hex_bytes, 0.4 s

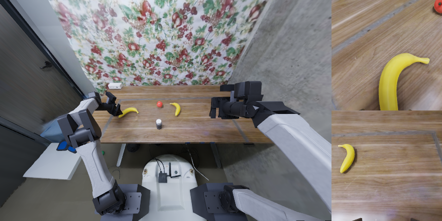R 275 387 329, 1 67 75, 100 0 -1, 74. L -397 560 527, 46 64 62, 76 8 -64, 66. Camera 618, -1 72 69, 100 1 0

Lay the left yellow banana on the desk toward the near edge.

80080080080080080001182782095F7D28098331C7
